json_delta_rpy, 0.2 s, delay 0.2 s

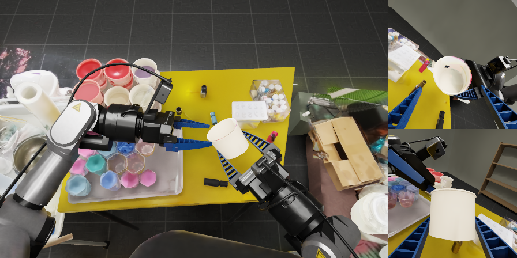R 383 -46 131, 66 73 -17, 75 -62 24, 69. L 388 22 146, 11 -99 -6, -71 -13 69, 101. Camera 137 0 716, 42 8 -91, 19 -98 0

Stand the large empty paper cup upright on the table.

{"right": {"grip": 0.66}, "left": {"position": {"x": 1.5, "y": -17.1, "z": -0.2}, "rotation": {"roll": 0.7, "pitch": 1.1, "yaw": 1.1}, "grip": 0.94}}
